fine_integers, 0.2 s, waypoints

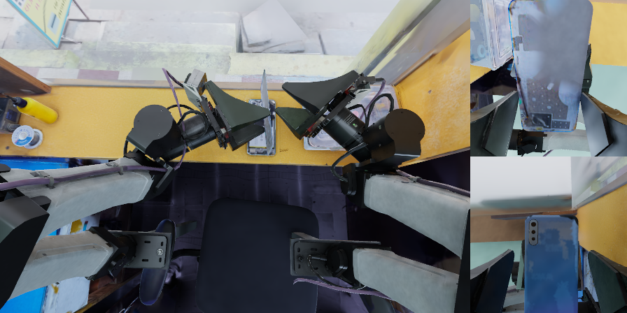R 320 -106 170, 70 71 -3, -4 0 -100, 86. L 274 -52 170, 49 -87 -4, 6 -2 100, 73. Camera 108 -19 578, 22 3 -97, 4 -100 -2
32021,-10582,16982,-14986,6427,-5764,8631,27357,-5219,16989,15643,4458,3668,7330

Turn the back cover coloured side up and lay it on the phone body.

32027,-10540,16883,-15010,6481,-5729,8700,27356,-5219,17000,15641,4457,3669,3183
